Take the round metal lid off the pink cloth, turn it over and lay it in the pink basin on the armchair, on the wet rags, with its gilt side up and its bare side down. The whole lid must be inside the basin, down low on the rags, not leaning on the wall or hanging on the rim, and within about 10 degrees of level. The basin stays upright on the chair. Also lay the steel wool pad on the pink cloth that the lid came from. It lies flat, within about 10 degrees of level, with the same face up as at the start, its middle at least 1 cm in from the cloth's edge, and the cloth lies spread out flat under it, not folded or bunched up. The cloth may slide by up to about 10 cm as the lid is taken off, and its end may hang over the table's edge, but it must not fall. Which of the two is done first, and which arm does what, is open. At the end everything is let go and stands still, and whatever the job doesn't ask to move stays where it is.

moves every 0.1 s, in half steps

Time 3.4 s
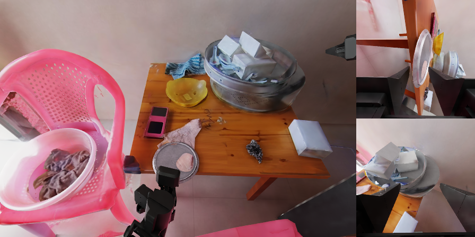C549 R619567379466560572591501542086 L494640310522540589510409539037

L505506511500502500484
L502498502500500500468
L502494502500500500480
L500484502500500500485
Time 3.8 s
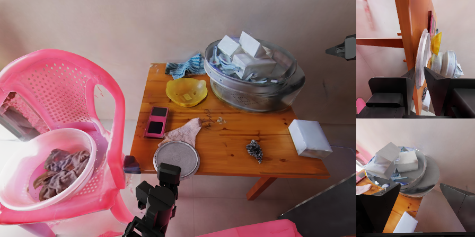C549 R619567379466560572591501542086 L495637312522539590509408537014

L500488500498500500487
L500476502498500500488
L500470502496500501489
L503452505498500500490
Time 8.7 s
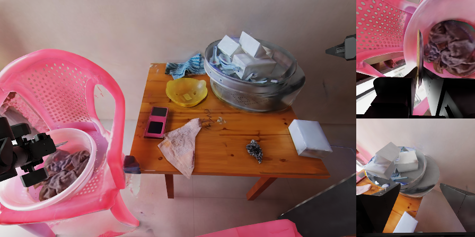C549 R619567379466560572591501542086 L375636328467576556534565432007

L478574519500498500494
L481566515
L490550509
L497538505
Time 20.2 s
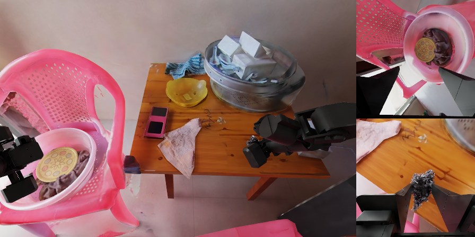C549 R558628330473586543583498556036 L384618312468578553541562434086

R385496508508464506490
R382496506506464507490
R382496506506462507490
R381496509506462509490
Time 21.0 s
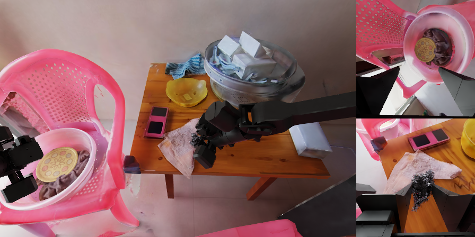C549 R510628332445579528544499590035 L384618312468578553541562434086

R403504508506470507490
R425512505503480505490
R454524506502490502490
R472532504
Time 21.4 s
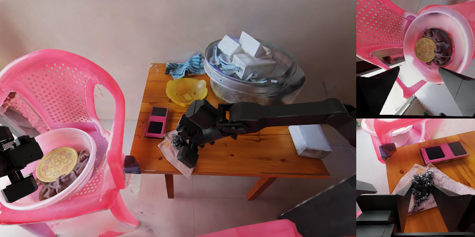C549 R497632333440577522533498595035 L384618312468578553541562434086

R485532505
R489526505
R494512501
R498504498
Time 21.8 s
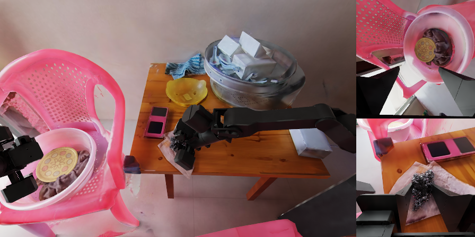C549 R496637334440577522532498595035 L384618312468578553541562434086

hold
hold
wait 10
R500498500500500500534
R502496500498500500534
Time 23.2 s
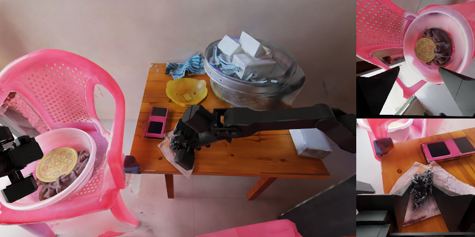C549 R496637334440577522532498595052 L384618312468578553541562434086

R502492498500500500527
R502490500500500500506
R506488501
R509484496
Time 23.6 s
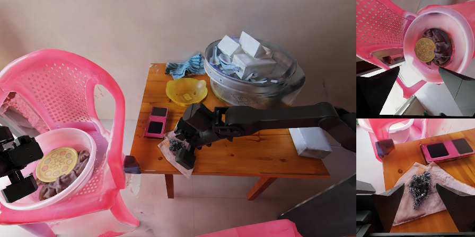C549 R496635334440577522532498595069 L384618312468578553541562434086

R521472493
R531460491
R545450484
R555444481
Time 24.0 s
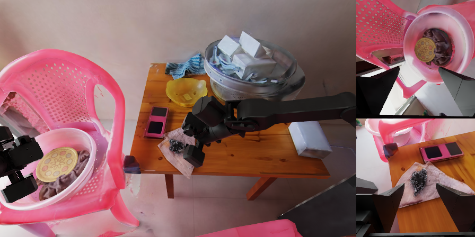C549 R503626332440577521532498595069 L384618312468578553541562433086

R563440480
R567438479
R553450482
R536466488
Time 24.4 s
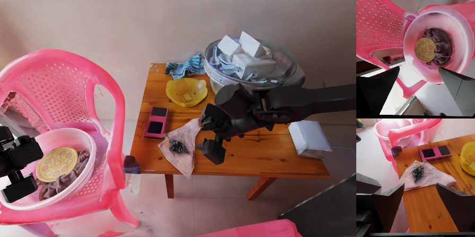C549 R514614328440577522532499595069 L384618312468578553541562434086

R517486494
R506496499
hold
hold
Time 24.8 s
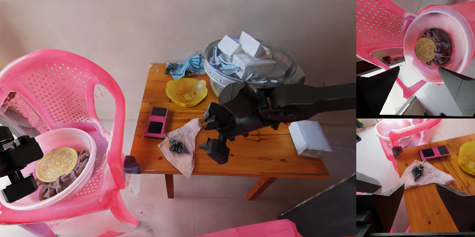C549 R515613327440577522532498595069 L384618312468578553541562433086

hold
hold
hold
hold
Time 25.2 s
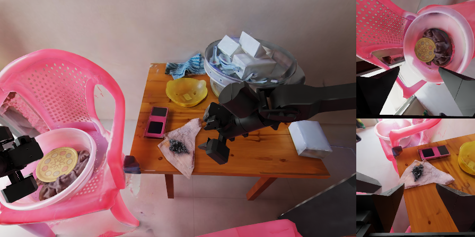C549 R515613327440577522532498595069 L384618312468578553541562433086

hold
hold
hold
hold
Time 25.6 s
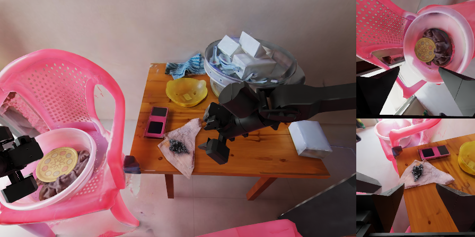C549 R515613327440577522532498595069 L384618312468578553541562433086

hold
hold
hold
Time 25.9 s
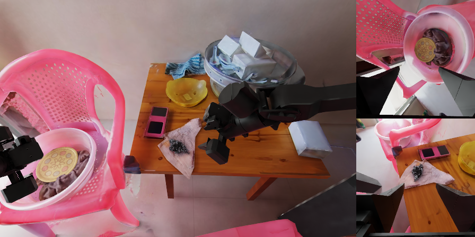C549 R515613327440577522532498595069 L384618312468578553541562434086

hold
hold
hold
hold
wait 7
done
